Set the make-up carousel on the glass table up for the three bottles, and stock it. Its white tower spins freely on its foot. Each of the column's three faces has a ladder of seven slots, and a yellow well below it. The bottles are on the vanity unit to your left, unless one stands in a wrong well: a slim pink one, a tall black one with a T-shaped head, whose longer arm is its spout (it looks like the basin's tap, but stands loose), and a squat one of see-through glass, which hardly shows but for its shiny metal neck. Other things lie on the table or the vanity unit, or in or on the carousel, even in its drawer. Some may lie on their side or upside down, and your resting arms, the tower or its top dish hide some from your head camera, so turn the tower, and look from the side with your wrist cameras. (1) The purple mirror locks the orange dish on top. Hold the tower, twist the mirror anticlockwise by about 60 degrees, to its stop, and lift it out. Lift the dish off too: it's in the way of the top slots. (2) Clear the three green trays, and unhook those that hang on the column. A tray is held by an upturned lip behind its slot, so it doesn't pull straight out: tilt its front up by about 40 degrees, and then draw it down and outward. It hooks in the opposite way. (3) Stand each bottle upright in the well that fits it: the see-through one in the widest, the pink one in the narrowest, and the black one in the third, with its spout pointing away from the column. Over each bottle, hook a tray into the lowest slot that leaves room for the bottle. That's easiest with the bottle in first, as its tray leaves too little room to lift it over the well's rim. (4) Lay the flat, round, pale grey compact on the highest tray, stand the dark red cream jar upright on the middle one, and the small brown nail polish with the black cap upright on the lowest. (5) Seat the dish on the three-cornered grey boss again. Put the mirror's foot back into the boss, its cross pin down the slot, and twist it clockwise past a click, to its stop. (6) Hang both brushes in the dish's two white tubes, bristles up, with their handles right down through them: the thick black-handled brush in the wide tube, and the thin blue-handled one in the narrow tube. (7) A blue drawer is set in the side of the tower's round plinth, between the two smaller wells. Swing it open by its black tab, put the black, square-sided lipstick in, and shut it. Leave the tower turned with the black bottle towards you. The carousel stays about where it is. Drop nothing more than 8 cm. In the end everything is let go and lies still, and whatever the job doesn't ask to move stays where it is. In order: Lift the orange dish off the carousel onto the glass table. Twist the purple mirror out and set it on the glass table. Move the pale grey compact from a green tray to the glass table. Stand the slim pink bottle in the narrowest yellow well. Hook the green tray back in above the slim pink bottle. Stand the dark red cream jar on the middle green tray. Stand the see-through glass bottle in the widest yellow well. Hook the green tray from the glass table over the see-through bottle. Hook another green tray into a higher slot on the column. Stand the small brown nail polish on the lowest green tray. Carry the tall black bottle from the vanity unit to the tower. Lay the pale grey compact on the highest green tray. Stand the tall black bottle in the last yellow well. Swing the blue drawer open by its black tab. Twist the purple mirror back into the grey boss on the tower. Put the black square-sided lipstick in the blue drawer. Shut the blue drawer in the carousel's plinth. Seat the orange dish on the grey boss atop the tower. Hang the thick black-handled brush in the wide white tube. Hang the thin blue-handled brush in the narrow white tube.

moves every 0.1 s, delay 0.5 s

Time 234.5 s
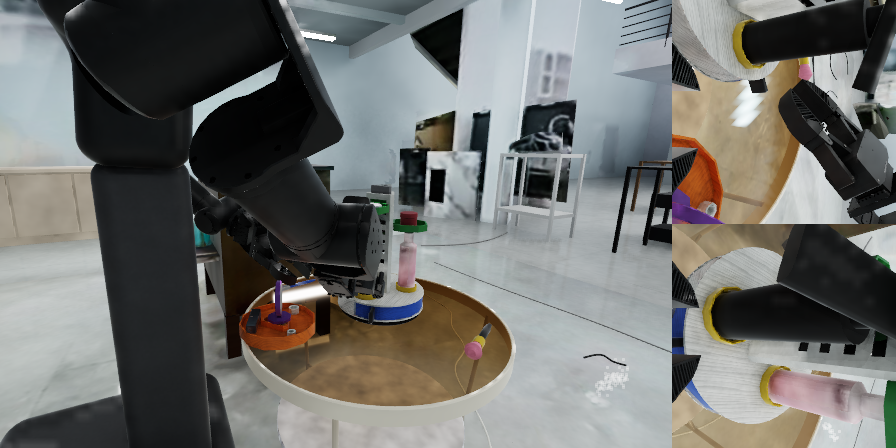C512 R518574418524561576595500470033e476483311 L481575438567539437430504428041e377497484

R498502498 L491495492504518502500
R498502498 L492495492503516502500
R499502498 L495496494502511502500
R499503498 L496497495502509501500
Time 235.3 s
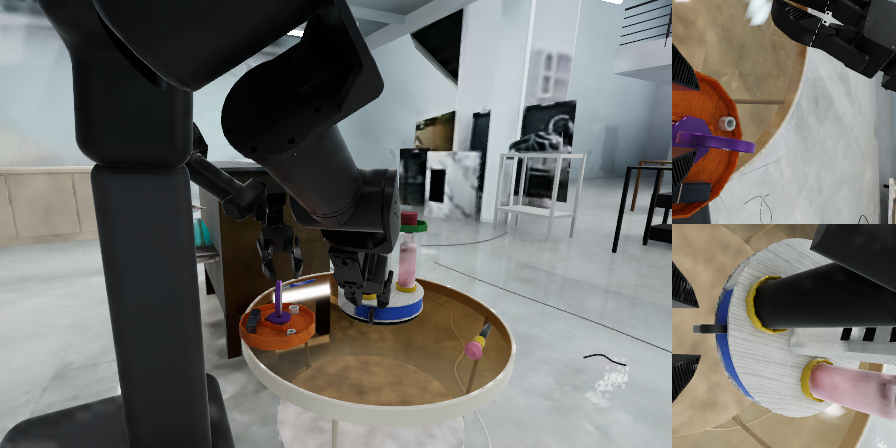C512 R518576411519573565596500472033e481479309 L473572431526549417404502471041e387495493

R498501499 L496498496502507501500
R498501499 L498499497501504501500
R498501499 L499498498
R498501499
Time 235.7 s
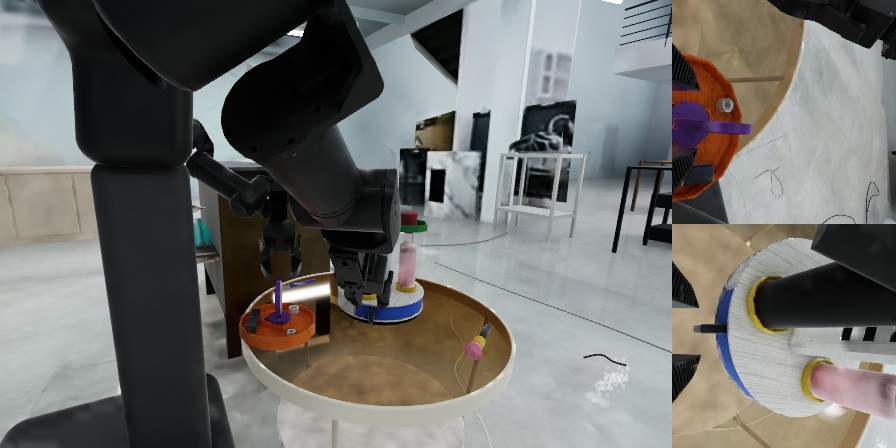C512 R519577411518573565596500472033e481479309 L471571429515552416401501483041e391495494

R498501499
R498501499
hold
hold
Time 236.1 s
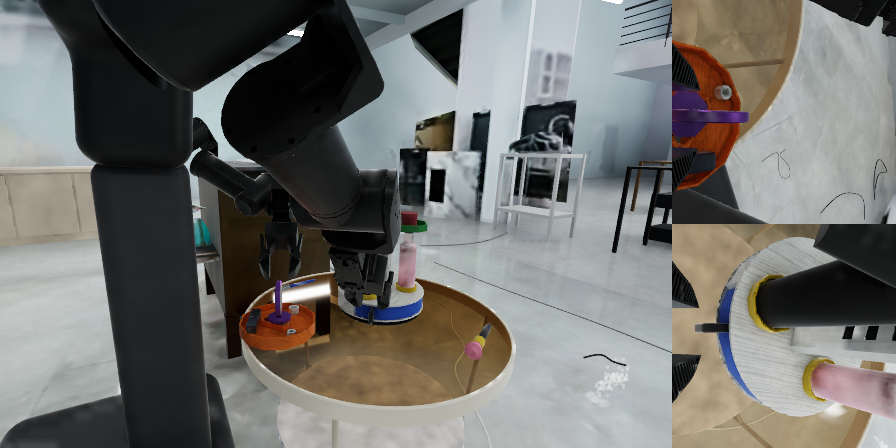C512 R519577411519573565596500472033e481479309 L469570428508553416400500490041e393495494

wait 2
R501503502 L501502496
R501506505 L502505492
R503511510499499500500 L503509486
R504512512 L504511484
R504511511 L503509484
R503510509 L502507488
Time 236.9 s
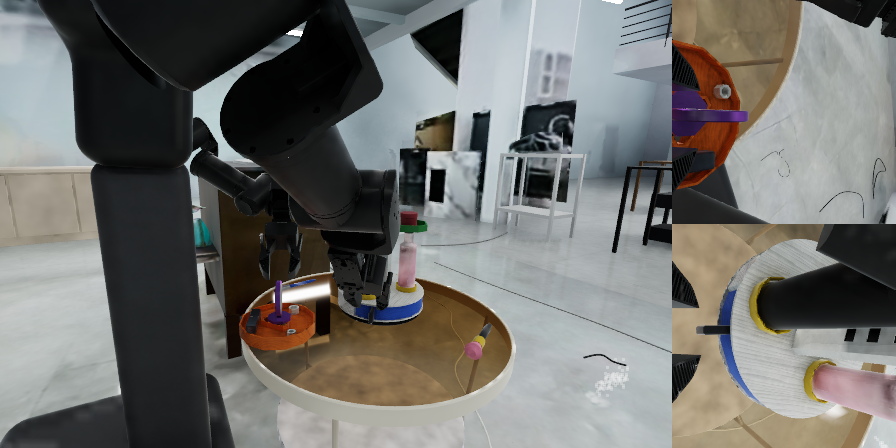C512 R518577411518574565596501472033e481479309 L469570428508553416400500491041e394495494

R503508509 L502506492
R503507508 L502505494
R503506507 L502503494
R502505506 L501503494
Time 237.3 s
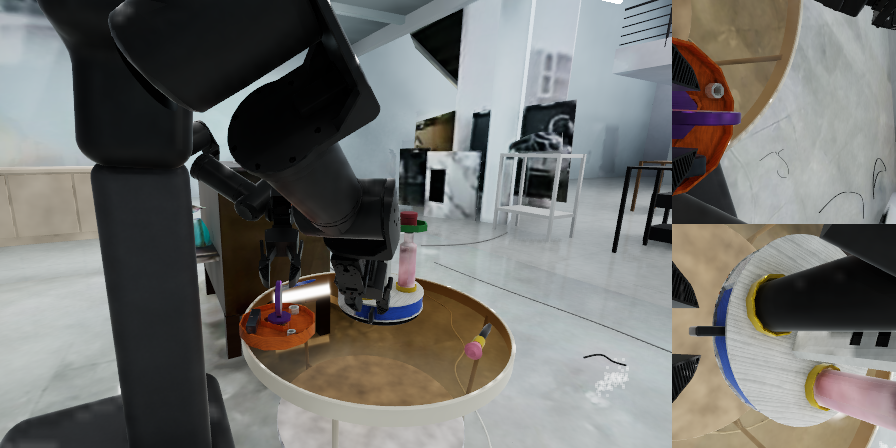C512 R519581414518574564596500473033e481482313 L470573422508553416400499491041e396497491

R502502505 L501502496
R502503505 L501502497
R503504506 L501502497
R502503505 L501502498
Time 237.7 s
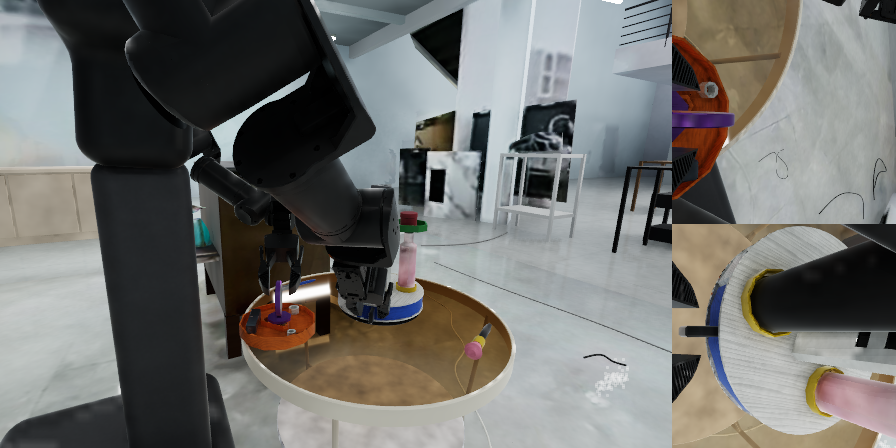C512 R519585417518574564596500473033e481485317 L471576419507553416400499491041e397498488

R501501503500500500467 L501501499500499499460
R501500502500500500467 L501500500500499499460
R501500502501500500476 L500500500500500500469
R501499502501500499492 L500501500500500500488
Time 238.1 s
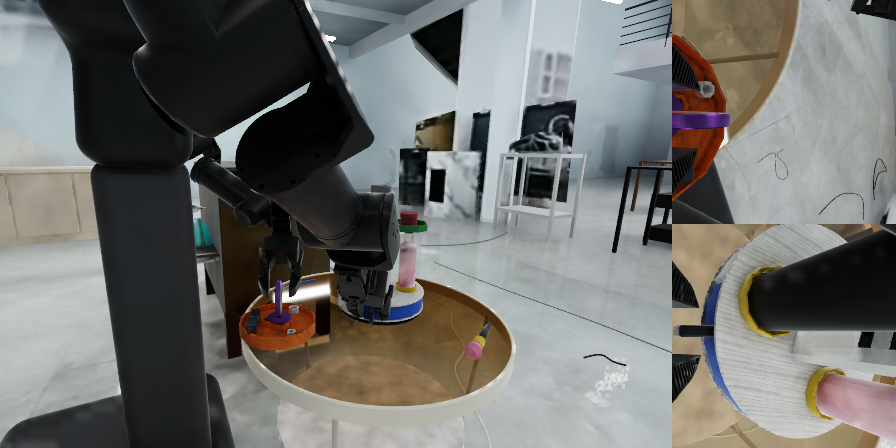C512 R520586418518574564596500473033e480486318 L471576417507553415400499491041e398498487

R501500502500500499492 L500501500500500500491
R501500502500500500492 L500500500500500500491
R501500502 L500500500500499500491
R501499502
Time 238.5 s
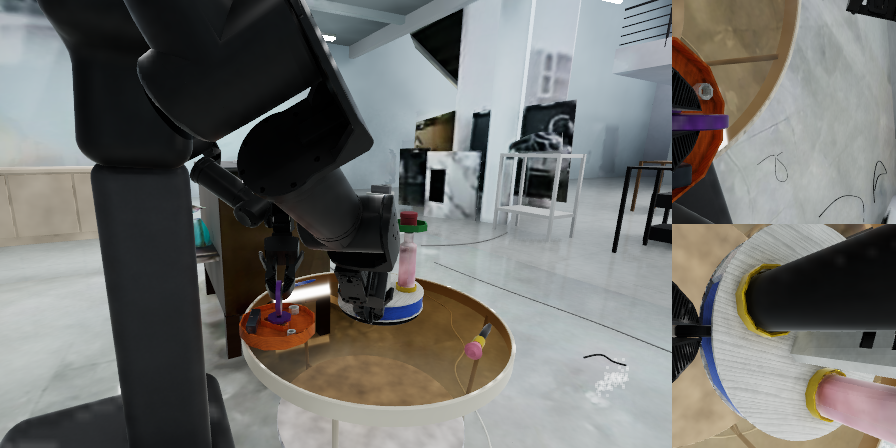C512 R520587419518574564596500473009e480487319 L471576417508553416400500490011e398498487

R500499502
R501500502
R501500502
R501499502
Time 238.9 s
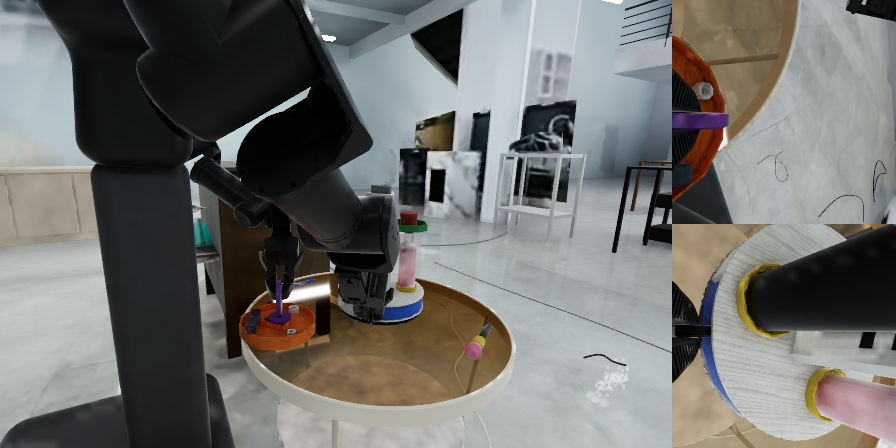C512 R520587419518574565596500473009e480487319 L471577417508553416400500490010e398498487

R500499502
R501500502
R501500502
R501499501 L500496500
R502499499500499500492 L500491500
R503500496500496500492 L500481500
R505500494500494500492 L499473499
R506500491500493500492 L504467504500496499491
R506500489500493500492 L507465508500492499491
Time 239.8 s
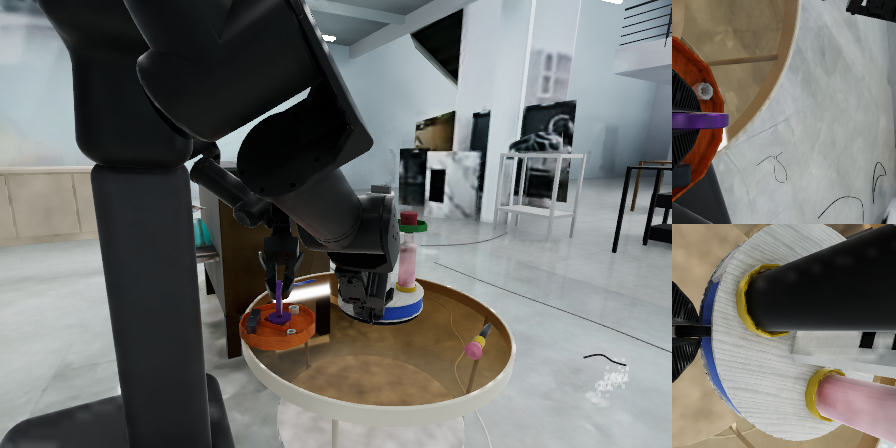C512 R520587419518574565596500473009e480487319 L471577417509553416401500490010e398498487

R505500492500495500492 L505475507500493499491
R504499493500495500492 L507476507500491499491
R505499491500494500492 L510472512501487499491
R505500491500494500492 L510471513501488499491
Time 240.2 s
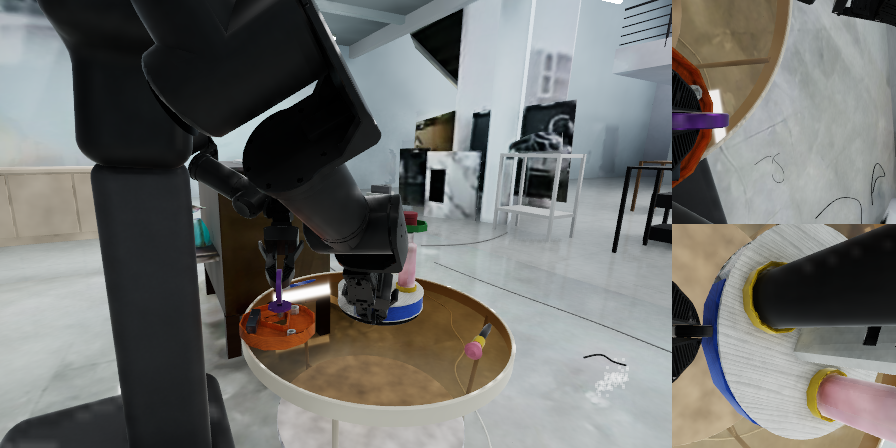C512 R521587417514574565598500479009e482486319 L472569418510553416401500488010e393496491

R505500491500494500492 L508471513500488499491
R505499489500494500492 L508470516500485499491
R504499490500495500492 L506475514501488499491
R505500490500494499492 L503477516500487500491
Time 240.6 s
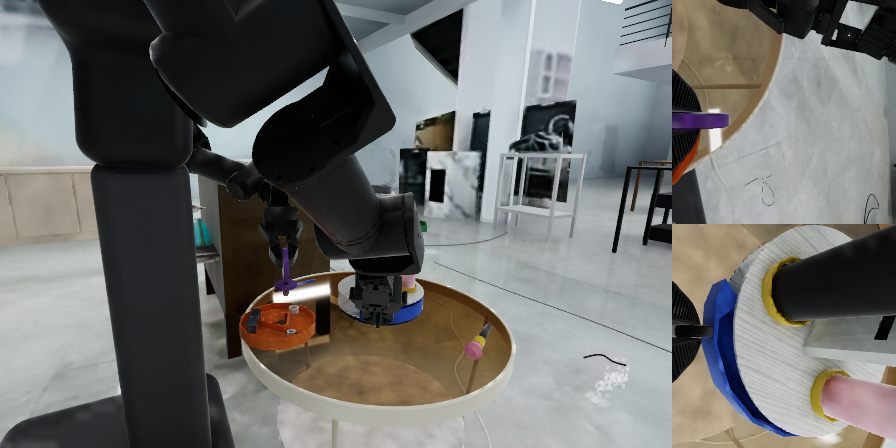C512 R523587414509574566599500486009e484484318 L474560421519554418403500477010e386494495

R505499489501493499492 L502475522500484500491
R504499491500495500492 L499483518500489500491
R504500491500495500492 L496486519500489500491
R504499489500493500492 L495486527500484500491
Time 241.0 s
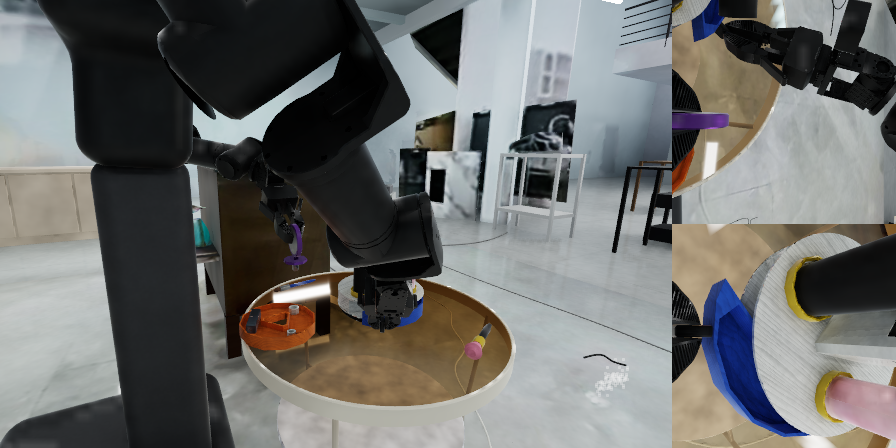C512 R525587409503575567600501495009e486482317 L479547428538555426410502456010e376488499

R503499491500495500492 L494489521500488500491
R502499491500495500492 L491492521499489501491
R502499489500494500492 L490492529499485501491
R502499490500495500492 L491494526500488501491
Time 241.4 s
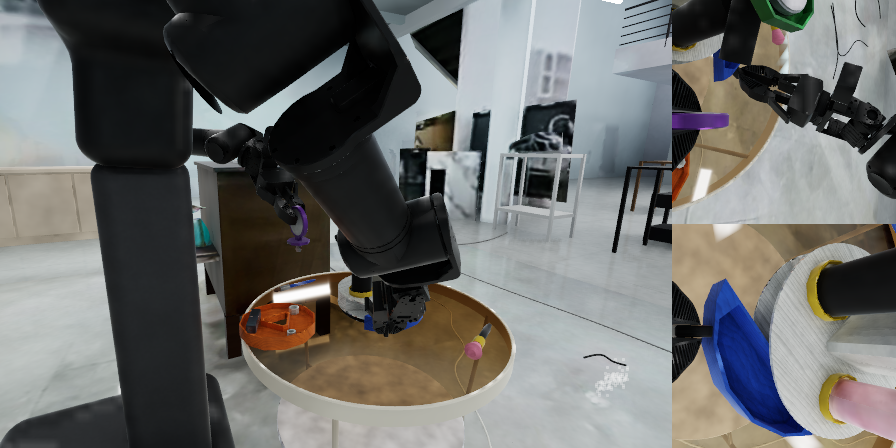C512 R526587405498574567600500503009e487481317 L480539436551555434420503440010e368483501

R501499492501495500492 L491493524499490501491
R501499491501495500492 L492489529499488500491
R501499491500496500492 L492490529499489500491e479485493
R500499495500497500492 L493492523499492499491e483489492
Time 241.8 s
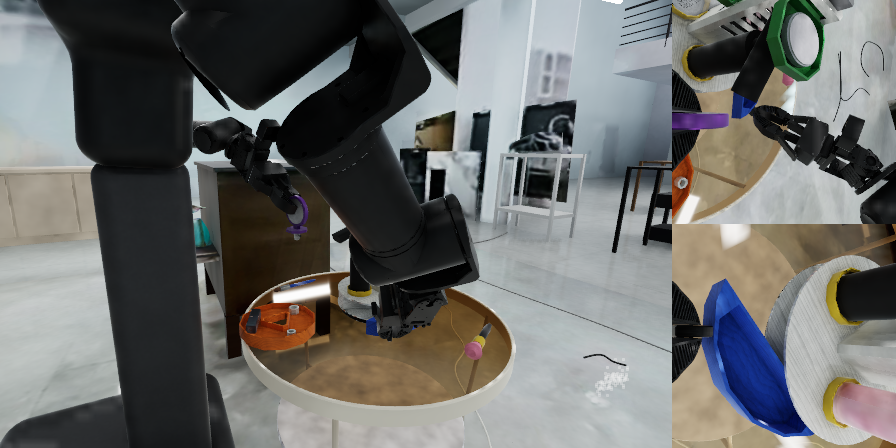C512 R527587401494574566600500509009e488481317 L478535445562555444431502427010e360478501

R500499496 L496492519499494499491
R500499497500498499492 L497493516499495499491
R500499498 L498494513499496499491
R500499499500498500492 L498496510499496499491
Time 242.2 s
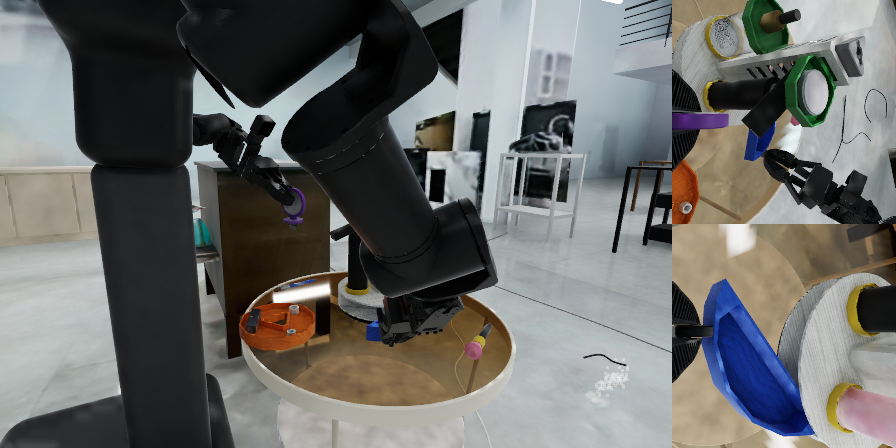C512 R527587396488574566599501517009e489480318 L474531458571555457447501415010e351470501

R501499499 L499496509499497499491
R501499500 L499496507
R501499500 L499496507499498500491
L499497506
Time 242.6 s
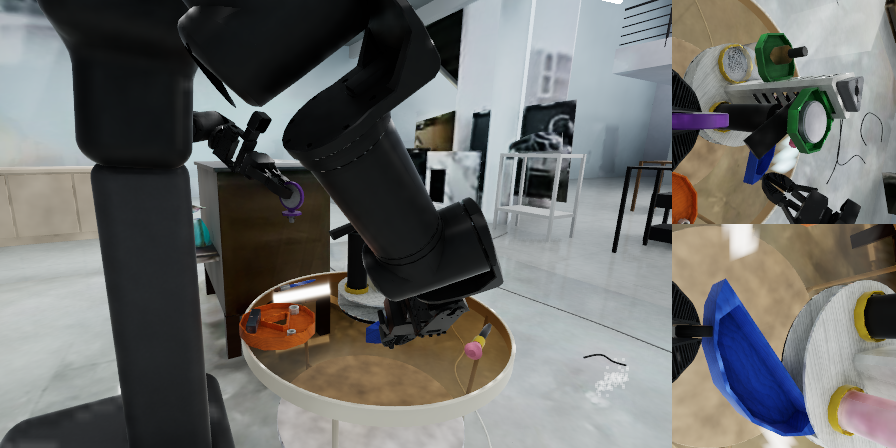C512 R527587395487574566598500519009e489480318 L472529466575554462454501411010e346466499

L499498504500498500491
R500499499501498500492 L500499502
R500499498
hold
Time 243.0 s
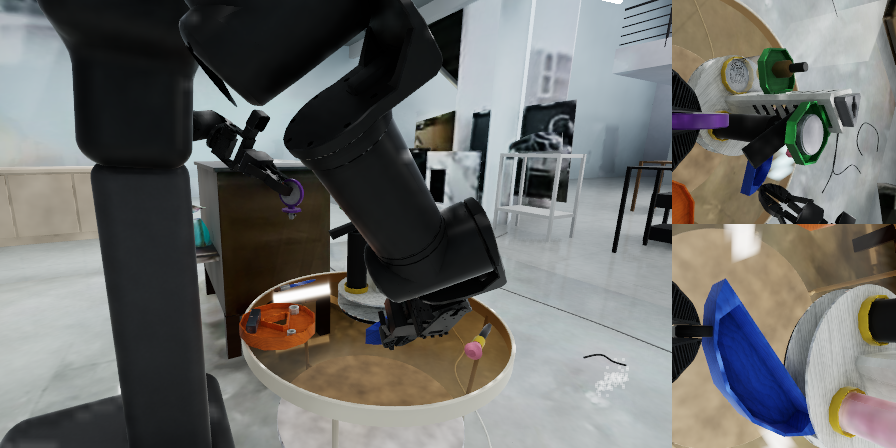C512 R527587394486575565598500521009e489480318 L472527469577553464458500409010e344464498

hold
hold
hold
hold
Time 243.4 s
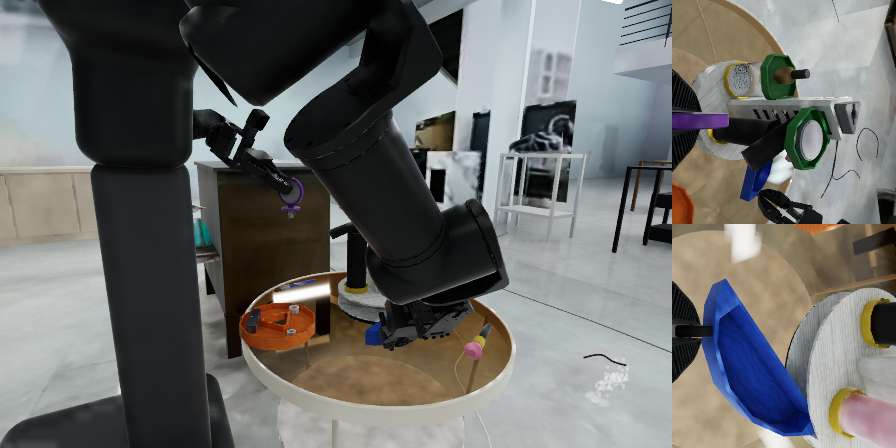C512 R527587393485574565598500522009e489480318 L472527471577554466459500409010e343464498

hold
R500499501500500500523
R500499501500500500523
R500500501500500500520
R500501499499500500508
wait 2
R500501498
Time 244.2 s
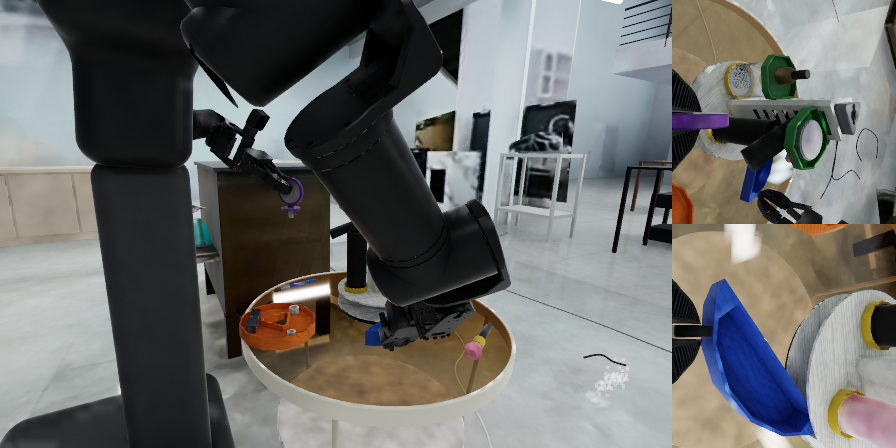C512 R527587393484574565597500523017e489480318 L472527471577554466460500409010e343464498

R500501498
R501497495
R501493492
R500483486
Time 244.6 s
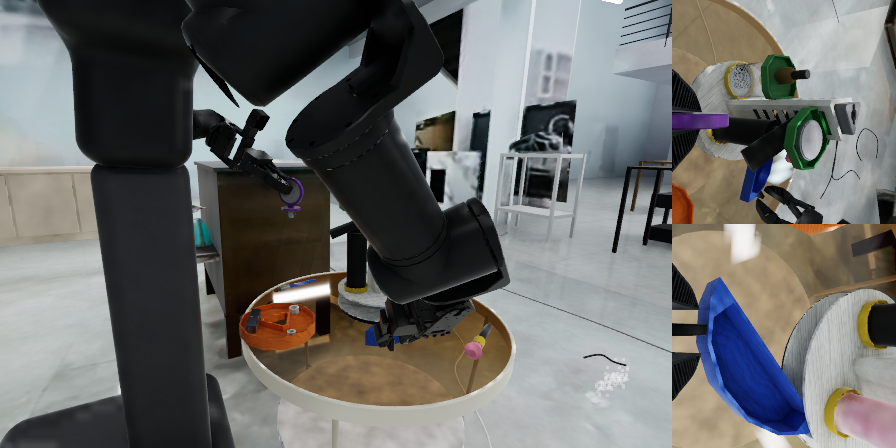C512 R527587394484574565597500523030e489480318 L472527471577554466460500409010e343464498

R498475481
R486478492499501499500
R472485506498502499500
R461487515499501501500
R463488512498500501500
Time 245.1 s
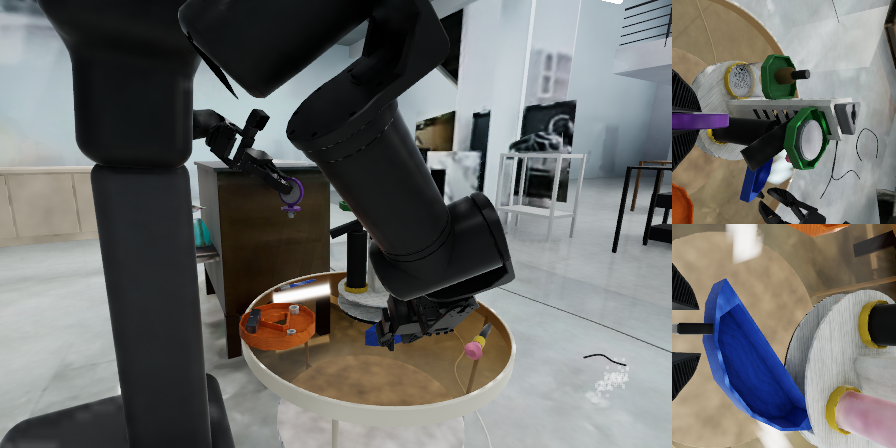C512 R527584391484574565597500523030e490478315 L472527471577554466460500409010e343464498

R464488512497501501500
R463487513
R462489513498501500500
R462493512497501500500
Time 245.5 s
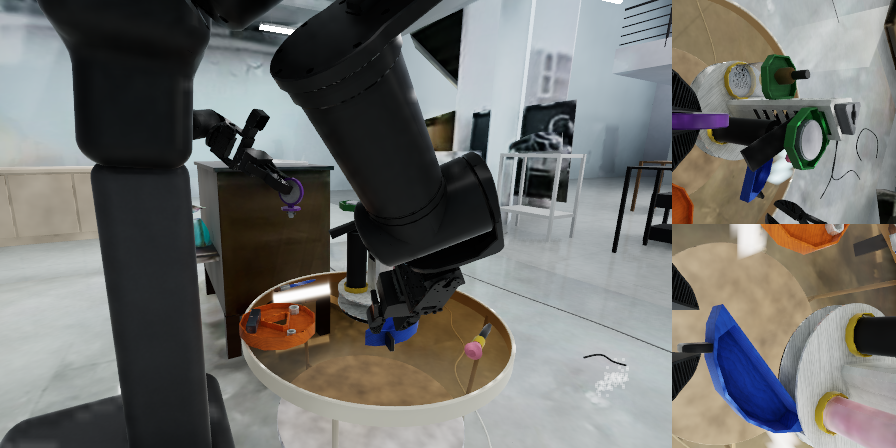C512 R522577390487576564598499520030e489469306 L472527471577553466460500409010e343464498

R462493513498501501500
R464496512498501501500
R463499512497501500500
R464499513
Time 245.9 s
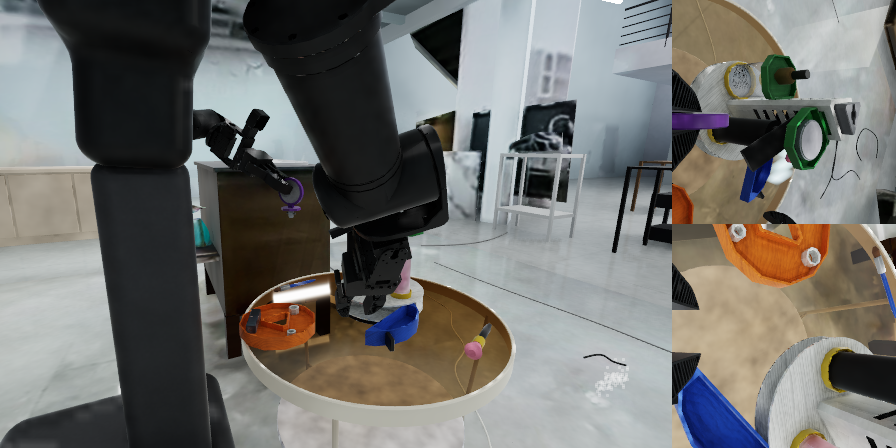C512 R509572394489578561598500518030e487465301 L472527471577553466460500409010e343464498

R462501515499501501500
R464506513497502501500
R462506514
R464507513498501500500e483521507
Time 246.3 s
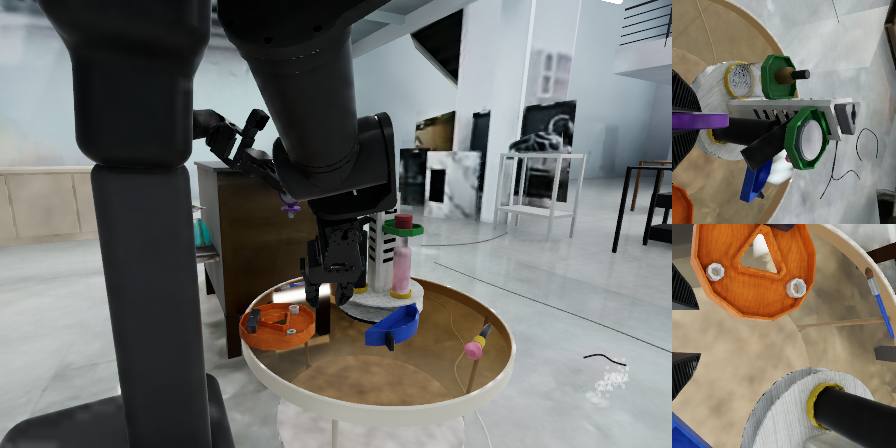C512 R495570398491581558599500516030e486465300 L472527471577553466460500409010e343464498

R464510512497502500500e481523509
R465509513
R478505508
R481506505498501501500
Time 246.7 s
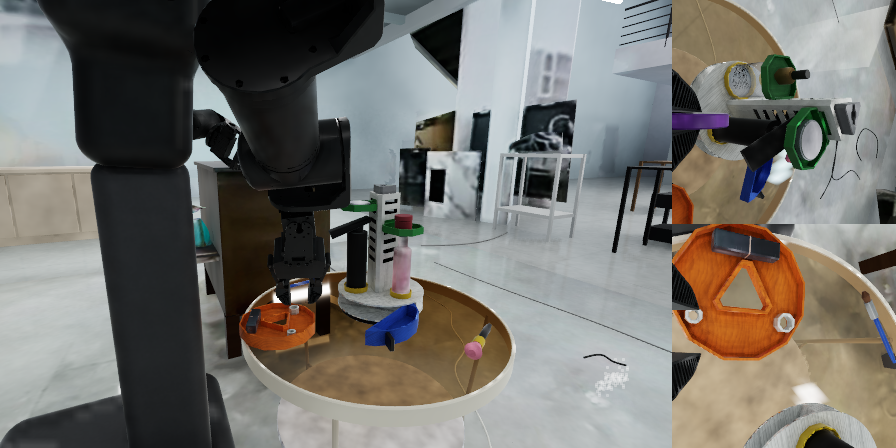C512 R482571403492583555599500514030e483470302 L472527471577553466460500409010e343464498

R483506505
R481505507
R485505504499500500500
R488505503
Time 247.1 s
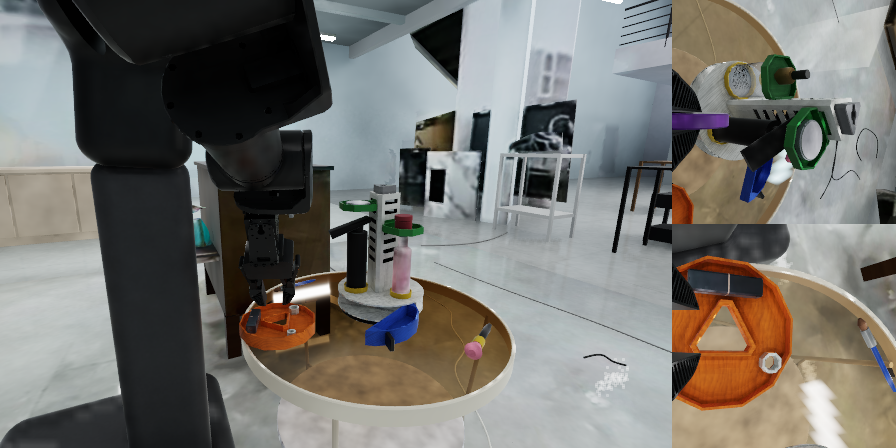C512 R470575408494585553599500512030e477478305 L472527471577553466460500409010e343464498

R489503503
R491503502499501500500
R492504502
R491503503
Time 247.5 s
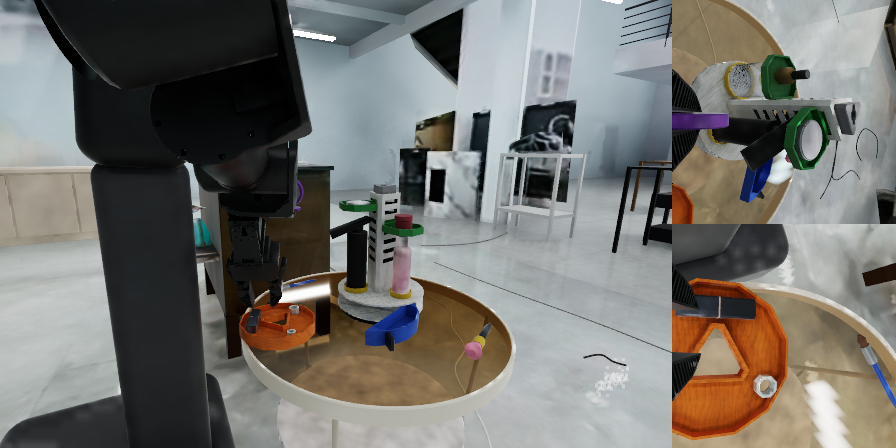C512 R464577410494585552599500511030e474481307 L472527471577553466460500409010e343464498

R492503501
R494502500
R496502500
R498501500
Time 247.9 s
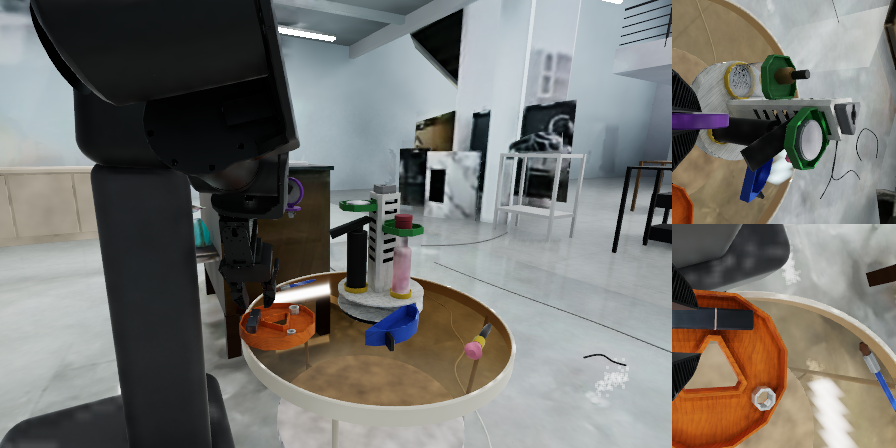C512 R461578411495586551599500511030e473483309 L472527471577553466460500409010e343464498

hold
hold
hold
hold
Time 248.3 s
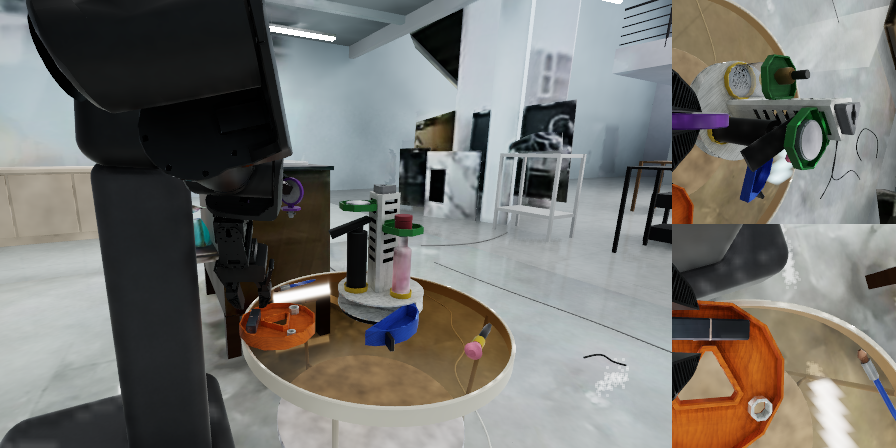C512 R458578412495586551599500511030e471484310 L472527471577553466460500409010e343464498

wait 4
R500504501
R500508502499501500500
R500513505
R500514506
R500513505500501500500
R501509504
R501507504
R501507504
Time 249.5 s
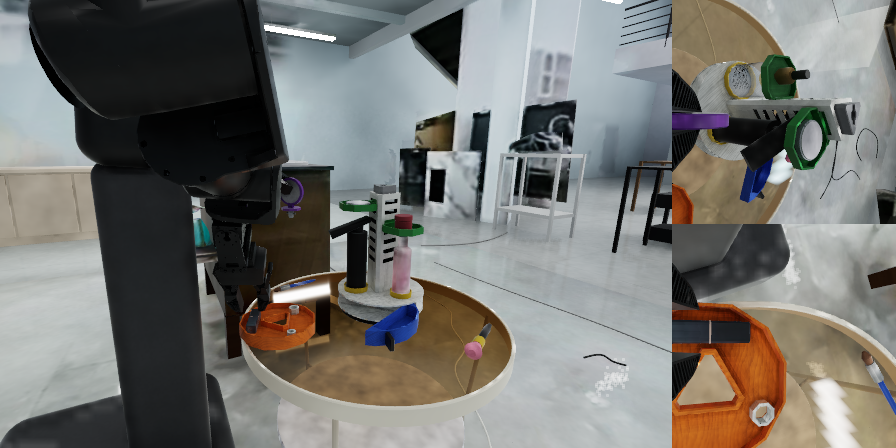C512 R458581412495587550600500510030e471486311 L472527471577553466460500409010e343464498

R501507505
R501506505
R501504504
R501503503
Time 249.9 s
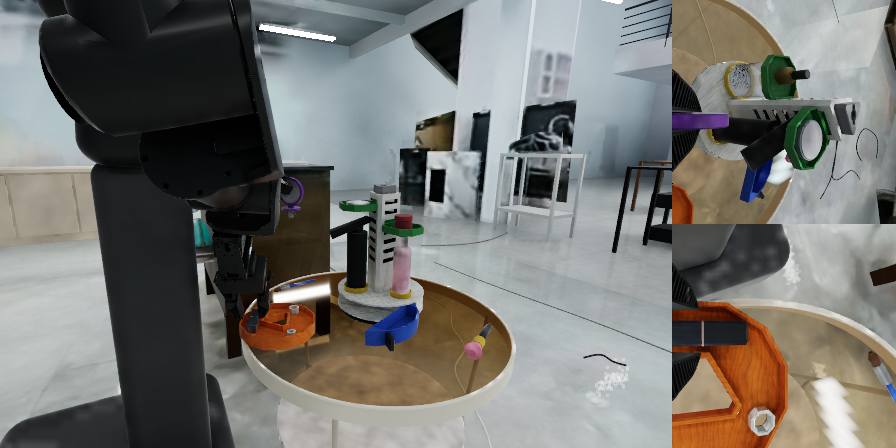C512 R457585414495587550600500509030e469488314 L472527471577553466460500409010e343464498

R502503502
R502502502500500500477
R501501501500500500477
R501501500500500500482
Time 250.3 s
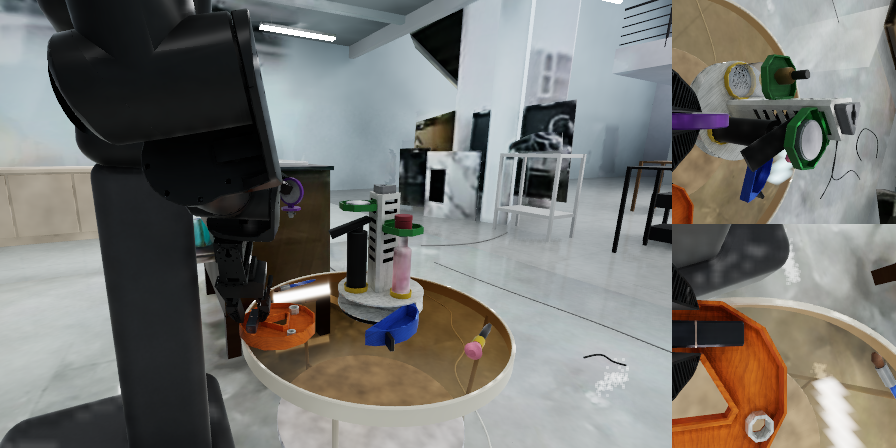C512 R457588415496587550600500508030e469490316 L472527471577553466460500409010e343464498

R501500500500500500488
R501500499500500500488
R501500500500500500488
R501500500
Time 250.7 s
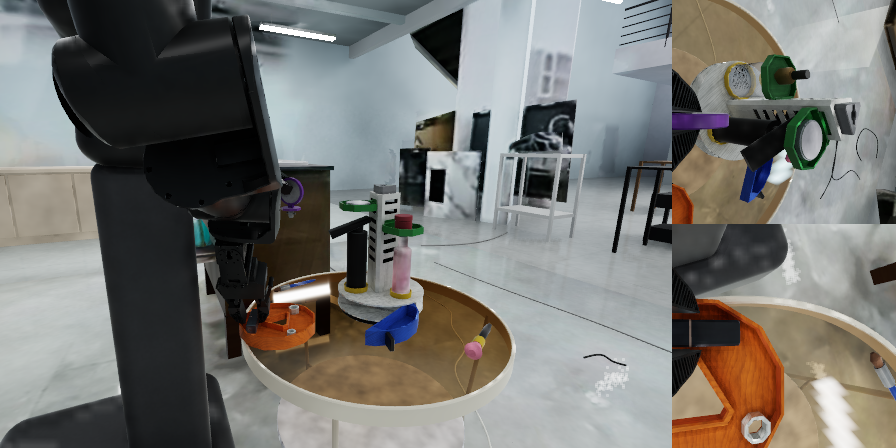C512 R457589416495587550600500508023e468490316 L472527471577553466460500409010e343464498

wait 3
R501496500
R501491500
R501480500
R502473501
R515475499500504500490
R528480496499508501490
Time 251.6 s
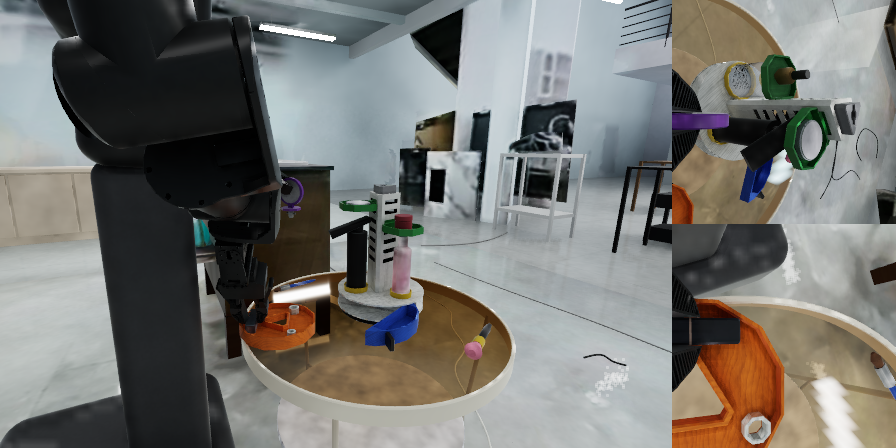C512 R457588416495587550600500508020e469490316 L472527471577553466460500409010e343464498

R524490496499506500490
R525494497499507500490
R529496494497509502490
R540494493497511501490
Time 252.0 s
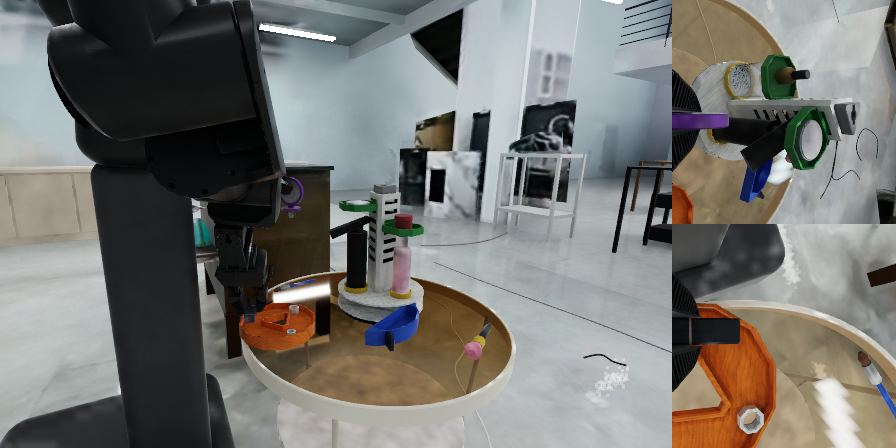C512 R458581416495587549600501508020e470489314 L472527471577553466460500409010e343464498

R540494493497511501490
R539495493497511501490
R539495493497511501490
R539495494498511501490
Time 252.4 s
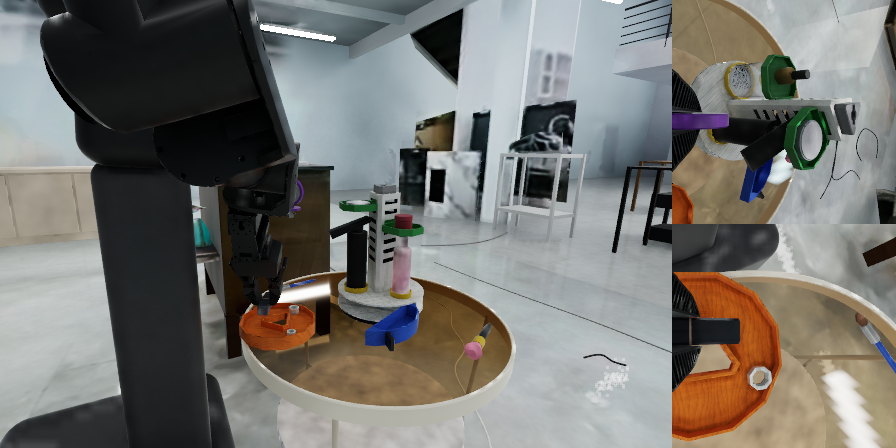C512 R467577414498588547600503497020e471487312 L472527471577553466460500409010e343464498

R539495493498511501490
R539495493497511501490e498506507
R540495495499510500490e499505506
R539495497501509499490
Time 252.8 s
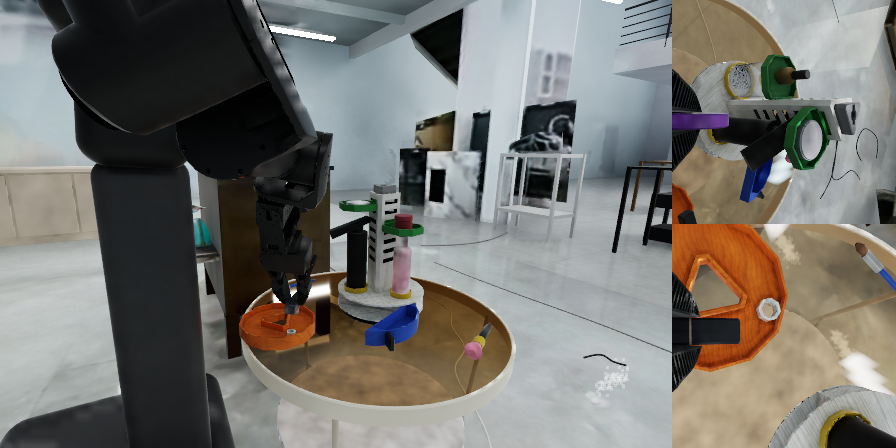C512 R482575411503590543598505482020e472487313 L472527471577553466460500409010e343464498

R538496495501508498490
R539495498503507497490
R540495499504505495490
R539497497504504495490
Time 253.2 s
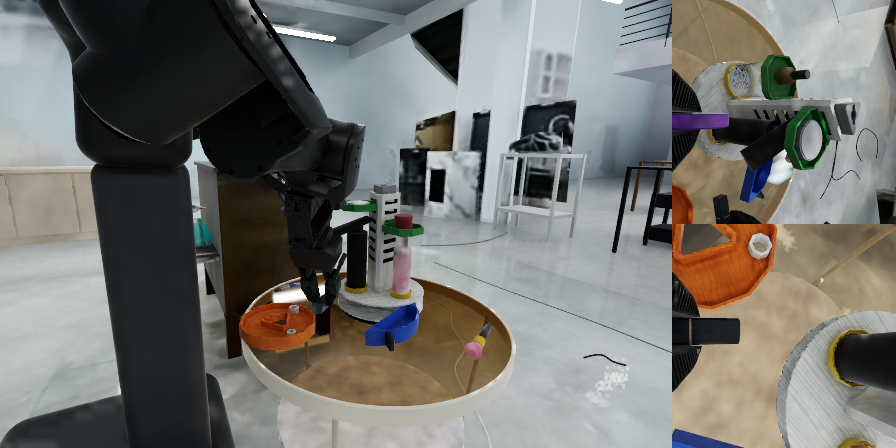C512 R496574408507592539594506468020e472488315 L472527471577553466460500409010e343464498

R538498498504505495490
R534500499503506495490
R528500500503506496490
R519500502502504498490
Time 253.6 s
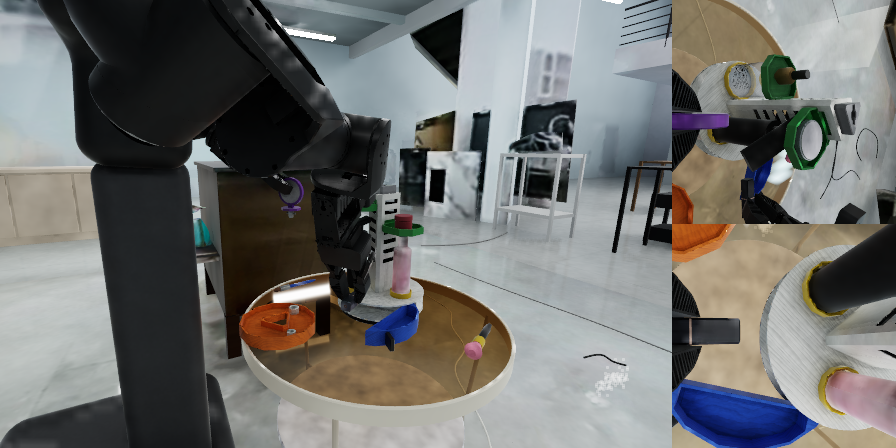C512 R511572407514590541591505459020e473488315 L472527471577553466460500409010e343464498

R515503502500506499490
R512505504500508499490
R510506505500508500490
R508505503500506500490
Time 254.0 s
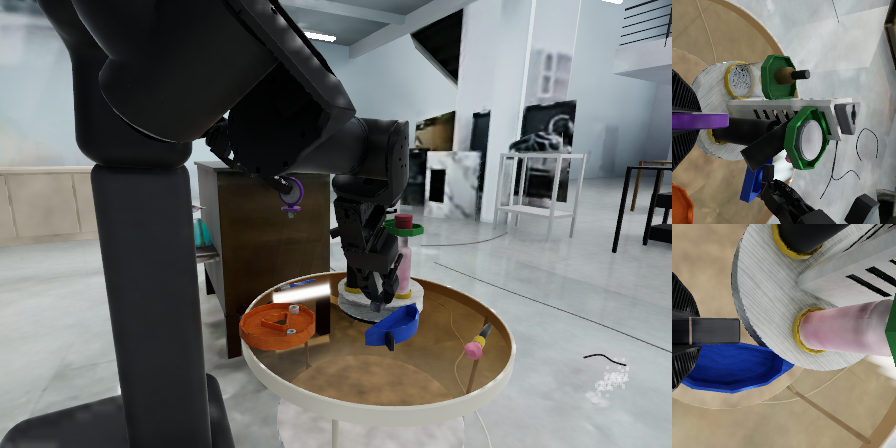C512 R524572407522587544588502453020e475487315 L472527471577553466460500409010e343464498

R507504503500505500490
R506502502500504500490
R505502502500504500490
R506503502499505500490
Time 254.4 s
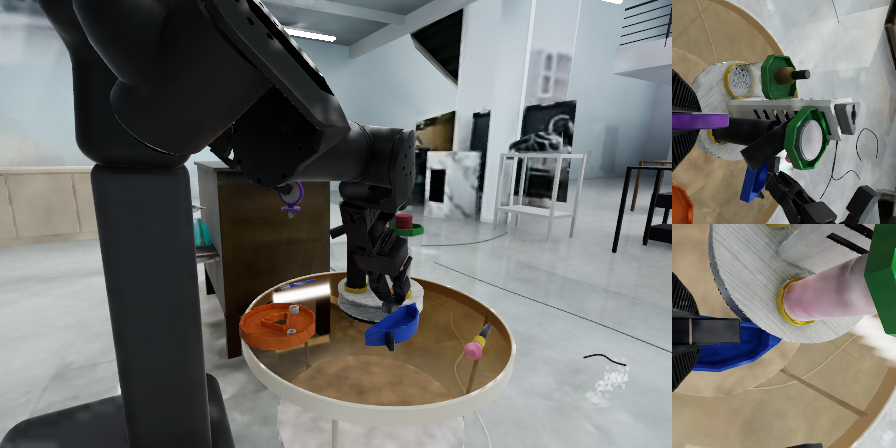C512 R530574408527586542583501445020e474490319 L472527471577553466460500409010e343464498

R505504503499505500490
R504502503500503500490
R503500501
R502499500
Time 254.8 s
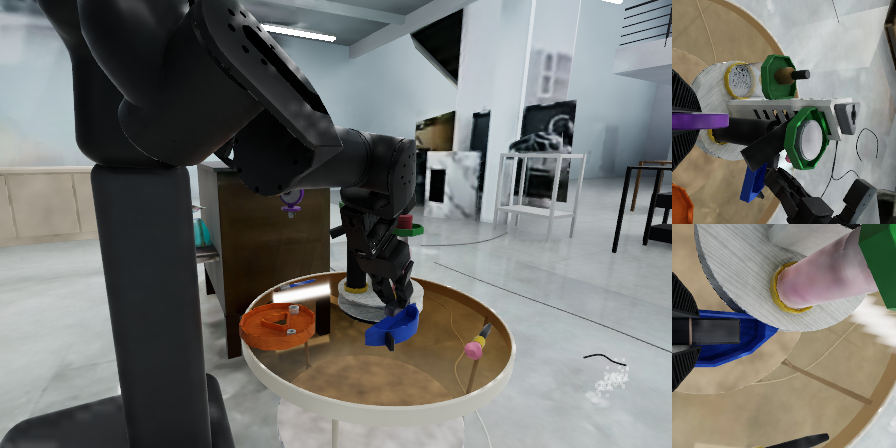C512 R532575409530587540580501440020e473492322 L472527471577553466460500409010e343464498

R502499501
hold
hold
hold
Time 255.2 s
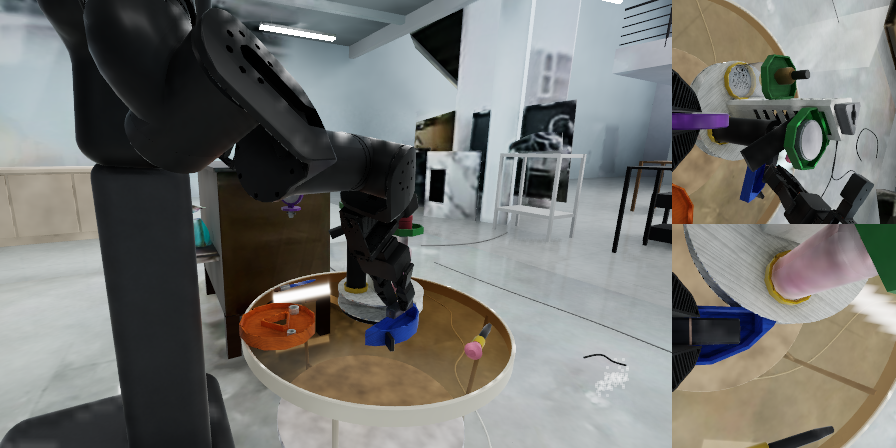C512 R533577410531587538577500436020e472494325 L472527471577553466460500409010e343464498

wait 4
R501501500
R501502499
R501504499
R502506498
R501506498
R500506499
R500507500
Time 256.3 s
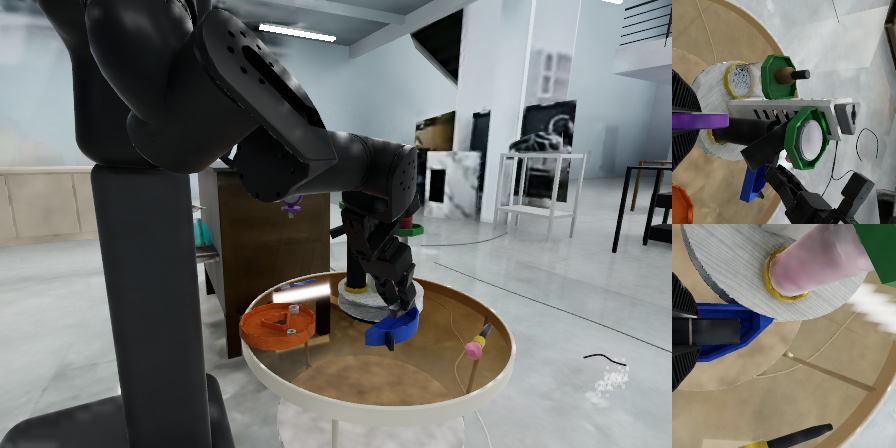C512 R534577410532587538576500435020e472494325 L472527471577553466460500409010e343464498

R499507500
R499507500
R499507500
R498506500
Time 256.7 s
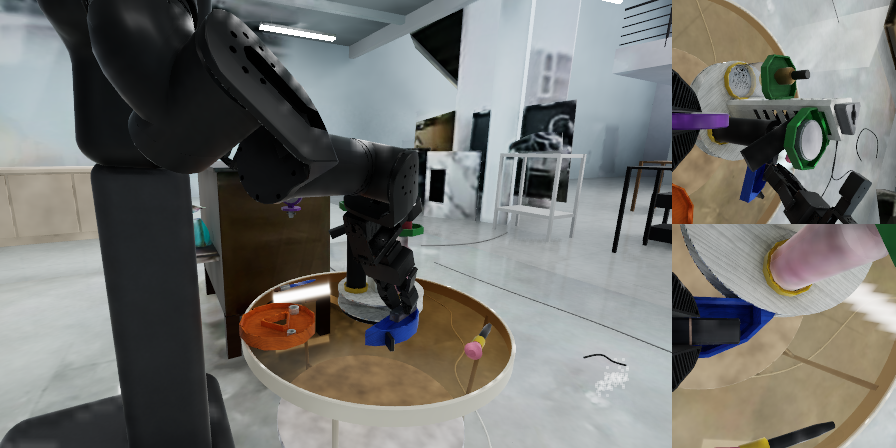C512 R535578409532587538576500435020e472494325 L472527471577553466460500409010e343464498

R497506501
R497507502
R497507501
R498505501
